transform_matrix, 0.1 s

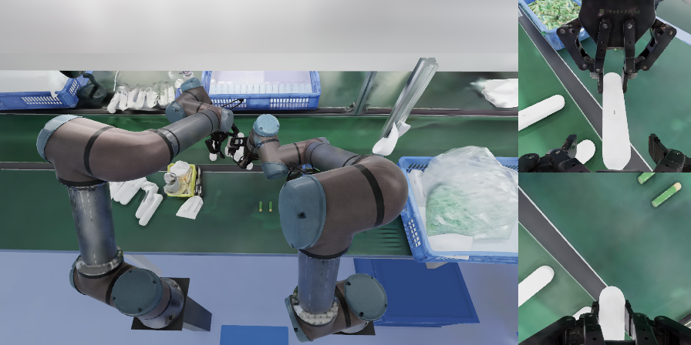R 514 39 96, 21 27 -94, -79 61 0, 31. L 569 107 99, -33 -42 -85, -79 62 0, 88. Camera -127 -37 1010, 54 2 -84, 2 -100 -1
right matrix: -0.579 -0.789 0.207 0.514 -0.742 0.615 0.268 0.039 -0.338 0.001 -0.941 0.096; gripper: 0.031
left matrix: -0.522 -0.788 -0.325 0.569 -0.668 0.615 -0.419 0.107 0.531 -0.002 -0.847 0.099; gripper: 0.088

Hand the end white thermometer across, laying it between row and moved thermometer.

right matrix: -0.579 -0.789 0.207 0.514 -0.742 0.615 0.267 0.039 -0.338 0.001 -0.941 0.096; gripper: 0.000
left matrix: -0.522 -0.788 -0.325 0.569 -0.667 0.615 -0.420 0.107 0.531 -0.002 -0.848 0.099; gripper: 0.083
